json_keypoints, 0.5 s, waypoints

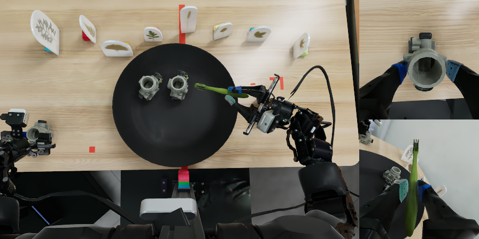R 284 -117 201, 39 92 3, 76 -34 56, 13. L 202 423 47, 34 -2 -94, -7 -100 -1, 59. Camera 146 1 850, 12 1 -99, -2 -100 -1
{"right": {"points": [237.3, -227.6, 196.7, 271.5, -111.5, 191.3, 296.8, -122.9, 209.9]}, "left": {"points": [161.1, 425.5, 159.8, 199.2, 384.0, 46.7, 204.6, 462.8, 47.2]}}

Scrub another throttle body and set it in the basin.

{"right": {"points": [245.1, -212.9, 186.6, 283.9, -98.9, 186.7, 299.2, -105.9, 197.5]}, "left": {"points": [156.6, 416.1, 252.3, 201.9, 394.8, 141.6, 205.3, 432.7, 142.2]}}
